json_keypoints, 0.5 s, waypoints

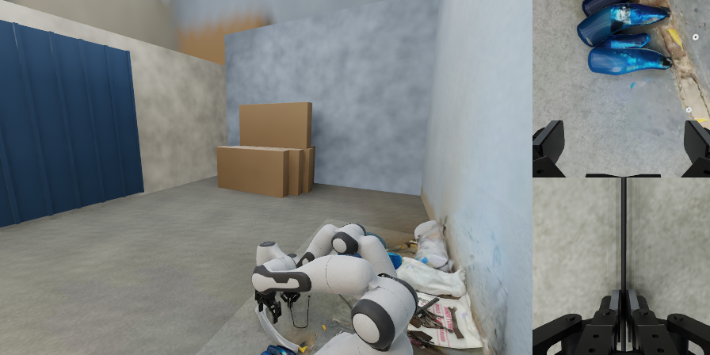R 571 -155 24, 0 0 -100, -60 -80 0, 5. L 330 230 314, -1 0 -100, -100 1 1, 85. Camera -385 840 1116, 75 -63 -21, -64 -76 0
{"right": {"points": [571.0, -154.7, 144.4, 578.2, -145.3, 24.3, 563.5, -164.9, 24.4]}, "left": {"points": [332.1, 229.6, 434.2, 277.9, 230.3, 315.0, 382.9, 229.7, 313.5]}}

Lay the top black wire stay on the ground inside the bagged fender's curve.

{"right": {"points": [571.4, -155.5, 145.4, 585.6, -135.2, 25.3, 555.3, -175.6, 25.5]}}
